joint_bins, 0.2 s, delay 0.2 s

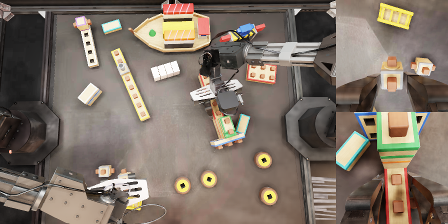R joints -27 28 15 30 81 -147, 46 -149 21, -68 -20 -71, -27 96 0, 31. L joints -25 8 16 2 68 57, -142 139 98, 1 1 -100, -14 99 1, 31. Camera -29 15 697, 13 0 -99, -1 -100 0

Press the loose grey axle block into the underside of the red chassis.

128 128 128 128 128 128 0 136 141 110 128 133 117 0
